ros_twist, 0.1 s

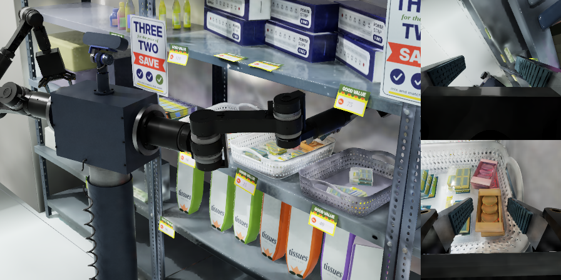R 563 -548 68, 26 64 -72, 92 -38 -1, 60. L 349 497 125, 29 1 -96, 63 -76 19, 84. Base. Camera -1366 -1258 869, 80 48 -37, 52 -86 0

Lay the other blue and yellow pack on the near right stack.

right_twist: {linear: {x: 0.000, y: 0.000, z: 0.000}, angular: {x: 0.00, y: 0.00, z: 0.00}}
right_gripper: {position: 0.061}
left_twist: {linear: {x: 0.000, y: 0.000, z: 0.000}, angular: {x: 0.00, y: 0.00, z: 0.00}}
left_gripper: {position: 0.084}
cmd_vel: {linear: {x: 0.000, y: 0.000}, angular: {z: 0.00}}
